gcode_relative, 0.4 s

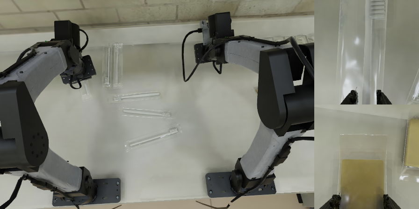R 459 -174 50, 55 9 -83, 13 -99 -2, 34. L 378 259 73, 32 15 -93, 32 -95 -4, 17. Camera -12 7 702, 39 0 -92, -5 -100 -2

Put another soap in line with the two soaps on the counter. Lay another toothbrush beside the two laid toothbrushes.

T1 G91 G1 X16.5 Y-1.9 Z-16.1 A-0.2 B0.2 C-3.7 S0.0
T2 G91 G1 X29.5 Y-18.4 Z-10.3 A0.0 B0.1 C-9.8 S0.0
